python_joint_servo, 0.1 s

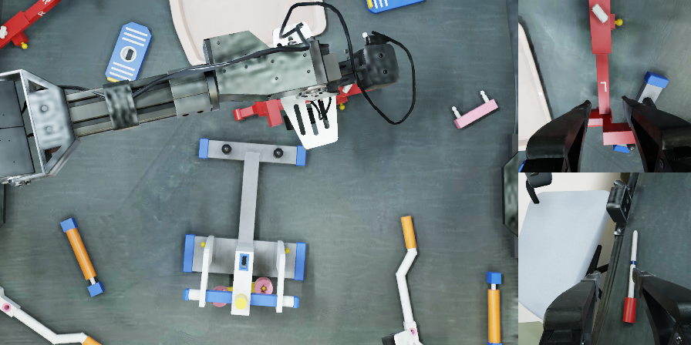R joints 48 2 46 62 -21 -29, -281 -137 92, -36 72 -59, 93 26 -24, 31. L joints 14 41 -34 0 80 -2, 133 -55 82, 2 -5 -100, -96 -27 0, 30. Camera 3 6 871, 3 -2 -100, 0 -100 2
right.servo_j([0.836, 0.032, 0.808, 1.078, -0.375, -0.503])
right.gripper.move(0.031)
left.servo_j([0.253, 0.724, -0.601, 0.003, 1.397, -0.039])
left.gripper.move(0.030)

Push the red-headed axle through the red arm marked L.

right.servo_j([1.001, 0.102, 0.849, 1.244, -0.592, -0.524])
right.gripper.move(0.032)
left.servo_j([0.261, 0.696, -0.607, -0.004, 1.404, -0.031])
